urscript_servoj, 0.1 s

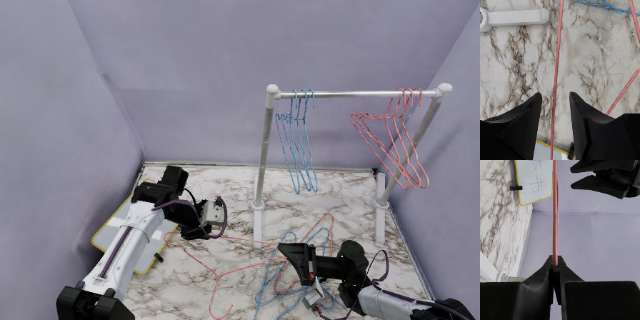R joints 19 83 23 54 -65 -100, 274 -61 183, 10 99 -5, -5 6 100, 4. L joints -10 92 91 -73 43 78, 310 161 220, 7 -70 -71, -99 3 -12, 35. Camera -47 62 896, 69 1 -72, 3 -100 1
servoj([0.3351, 1.4543, 0.3932, 0.9384, -1.1284, -1.7463]) # right
rq_move(244) # right
servoj([-0.1746, 1.6084, 1.5832, -1.2712, 0.7478, 1.3590]) # left
rq_move(155) # left

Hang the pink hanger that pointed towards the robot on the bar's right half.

servoj([0.1819, 1.2600, 0.3311, 0.7428, -1.2228, -1.7070]) # right
rq_move(255) # right
servoj([-0.1898, 1.5139, 1.5652, -1.1856, 0.7109, 1.2438]) # left
rq_move(215) # left
